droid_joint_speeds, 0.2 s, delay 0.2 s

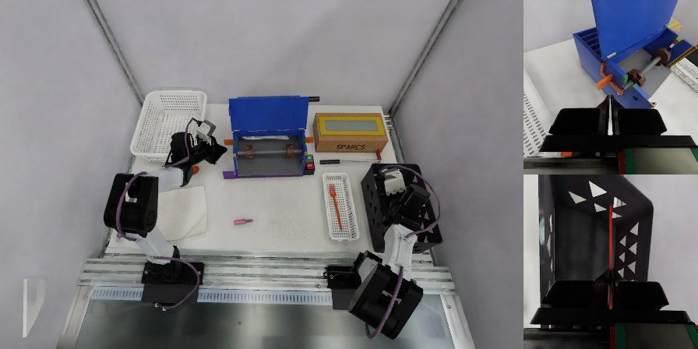R joints -32 52 23 -7 -5 -48, 236 -467 100, 73 -35 -58, 6 -82 57, 4. L joints -7 98 46 31 34 2, 432 165 125, 72 -64 -27, -62 -77 18, 0. Camera -171 2 960, 51 2 -86, 3 -100 0

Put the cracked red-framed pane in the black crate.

[0.01, 0.00, 0.01, -0.01, 0.01, 0.00, 1.00, 0.00, 0.00, 0.00, 0.00, 0.00, 0.00, 1.00]
